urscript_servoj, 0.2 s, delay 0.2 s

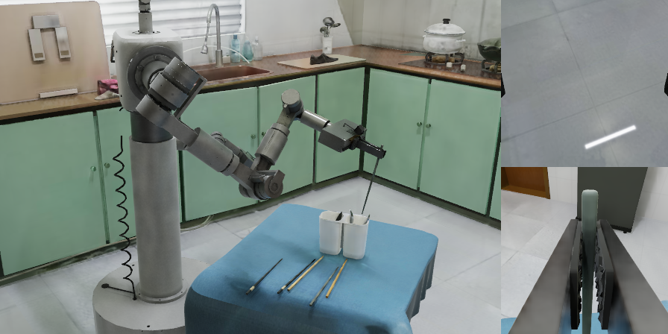R joints 140 -90 -114 -89 -50 98 46, 627 -435 365, 59 -76 -27, -78 -62 3, 5. L joints -81 -89 104 -96 19 41 -21, 565 427 -18, 75 2 -66, -1 -100 -4, 94. Torso joints 87. Base. Camera -250 -1910 930, 28 90 -34, 95 -30 0
servoj([2.4419, -1.5639, -1.9978, -1.5526, -0.8709, 1.7126, 0.8001]) # right
rq_move(240) # right
servoj([-1.4196, -1.5521, 1.8124, -1.6766, 0.3250, 0.7164, -0.3649]) # left
rq_move(1) # left
set_torso([0.087])
set_base([0.000, 0.000, 0.0000])

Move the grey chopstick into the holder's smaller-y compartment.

servoj([2.4095, -1.5628, -2.0149, -1.5331, -0.8771, 1.6952, 0.8496]) # right
rq_move(255) # right
